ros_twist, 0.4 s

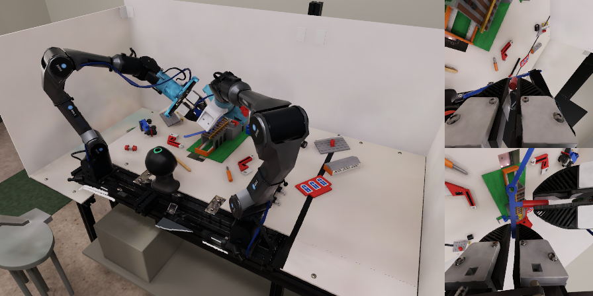R 256 -64 345, 62 35 -71, 5 88 47, 9. L 225 -3 336, 16 -80 -58, 48 -45 75, 12. Camera -543 -509 840, 71 40 -57, 49 -87 0

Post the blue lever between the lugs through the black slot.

right_twist: {linear: {x: -0.004, y: -0.003, z: 0.005}, angular: {x: 0.00, y: 0.00, z: 0.00}}
right_gripper: {position: 0.021}
left_twist: {linear: {x: 0.000, y: -0.001, z: -0.001}, angular: {x: 0.00, y: 0.00, z: 0.00}}
left_gripper: {position: 0.000}
